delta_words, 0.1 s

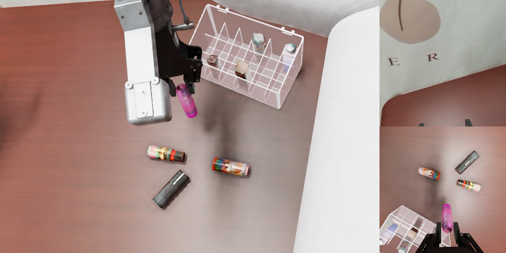R -138 558 275, 3 99 -16, -100 3 -2, 20. L -499 542 367, 27 57 78, 94 4 -35, 70. Camera 707, -20 92 35, 98 22 0

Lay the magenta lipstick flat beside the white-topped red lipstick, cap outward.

R left 15 down 39 near 33 tipnear 5 ccw 10 tipleft 1 close 6
